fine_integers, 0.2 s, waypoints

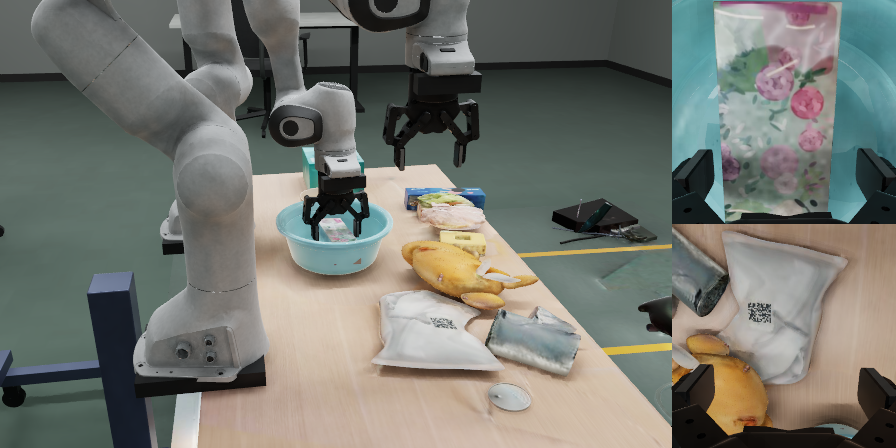R 335 -248 336, 2 2 -100, -100 2 -2, 85. L 243 89 60, 1 -6 -100, -99 -10 -1, 84. Camera 36 -1167 658, 15 90 -41, 99 -16 1
33540,-24833,33616,-21749,22232,-24,8495,24291,8897,5970,23054,-20755,815,8406

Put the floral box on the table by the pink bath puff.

33537,-24834,33613,-21749,22233,-23,8496,24799,8285,5020,22770,-20886,751,4388
